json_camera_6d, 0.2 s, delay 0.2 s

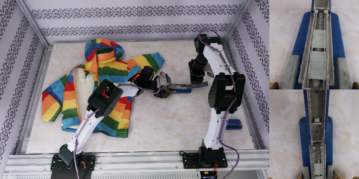R 301 -64 1000, -6 52 85, -4 85 -53, 61. L 197 -8 1084, 93 13 34, 6 87 -49, 59. Camera 953, -1 -49 -87
{"right": {"position": [0.301, -0.064, 1.000], "rotation": [0.997, 0.066, 0.028, -0.041, 0.849, -0.527], "gripper": 0.061}, "left": {"position": [0.197, -0.008, 1.084], "rotation": [0.362, -0.475, -0.802, 0.057, 0.870, -0.490], "gripper": 0.059}}

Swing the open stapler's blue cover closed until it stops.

{"right": {"position": [0.353, -0.063, 0.991], "rotation": [0.992, 0.061, 0.108, 0.001, 0.867, -0.498], "gripper": 0.062}, "left": {"position": [0.196, -0.005, 1.085], "rotation": [0.374, -0.485, -0.791, 0.050, 0.862, -0.505], "gripper": 0.045}}
